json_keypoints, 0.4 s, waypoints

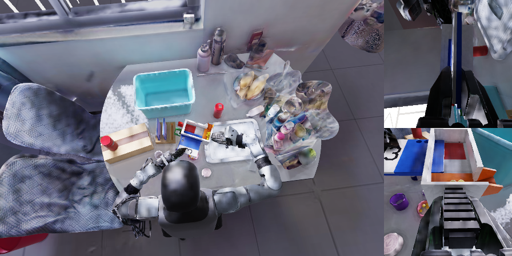R 287 -143 172, 32 88 -34, 94 -35 -1, 22. L 235 0 179, 49 -86 -9, 4 12 -99, 8. Camera -21 -20 1068, 37 -2 -93, -8 -100 -1
{"right": {"points": [248.3, -249.3, 213.1, 267.0, -136.0, 172.5, 306.5, -150.5, 171.9]}, "left": {"points": [175.5, 104.0, 190.0, 235.5, 2.0, 165.3, 234.4, -1.5, 193.2]}}

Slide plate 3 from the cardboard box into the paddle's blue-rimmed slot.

{"right": {"points": [248.2, -249.4, 212.9, 277.1, -139.9, 172.2, 295.9, -146.8, 171.8]}, "left": {"points": [183.0, 99.9, 190.3, 243.2, -2.3, 169.5, 242.4, -4.9, 189.3]}}
